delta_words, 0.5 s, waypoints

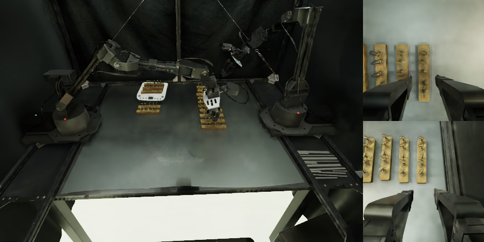R 236 499 1069, -64 77 0, 0 0 100, 27. L 140 528 698, 31 95 0, 0 0 -100, 32. Camera 588, 0 62 79, 100 1 0

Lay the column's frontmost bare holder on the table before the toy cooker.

R right 0 tipaway 1 ccw 1 close 1 L down 49 tipaway 0 open 1
